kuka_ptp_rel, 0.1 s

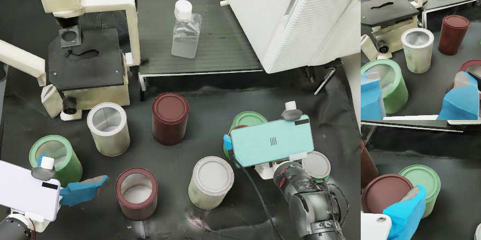R joints 2 52 -49 1 37 136, 334 -267 201, 76 4 -64, 4 -100 -1, 83. L joints -23 46 -42 2 34 142, 300 146 191, 73 -39 -56, -47 -88 -1, 94. Camera 21 -6 923, 46 -13 -88, -15 -99 7

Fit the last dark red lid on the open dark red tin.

R: PTP_REL {A1 1.47, A2 -0.57, A3 0.38, A4 -0.29, A5 0.12, A6 0.19}
R: GRIP(76.2)
